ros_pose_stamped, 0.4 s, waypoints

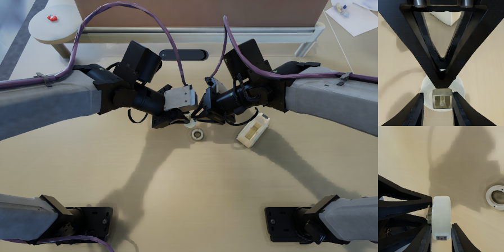R 268 -24 127, 0 70 -72, -1 -72 -70, 18. L 272 11 122, 2 -70 -71, -100 -3 0, 26. Camera 56 1 559, 39 0 -92, 0 -100 0
right_pose: {position: {x: 0.2684, y: -0.0244, z: 0.1268}, orientation: {x: -0.926, y: 0.003, z: 0.002, w: 0.377}}
right_gripper: {position: 0.0177}
left_pose: {position: {x: 0.2719, y: 0.0108, z: 0.1222}, orientation: {x: 0.664, y: -0.644, z: 0.270, w: 0.265}}
left_gripper: {position: 0.0259}

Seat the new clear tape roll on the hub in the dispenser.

right_pose: {position: {x: 0.2670, y: -0.0258, z: 0.1261}, orientation: {x: -0.926, y: 0.003, z: 0.005, w: 0.376}}
right_gripper: {position: 0.0122}
left_pose: {position: {x: 0.2657, y: 0.0165, z: 0.1276}, orientation: {x: 0.660, y: -0.647, z: 0.268, w: 0.272}}
left_gripper: {position: 0.0249}
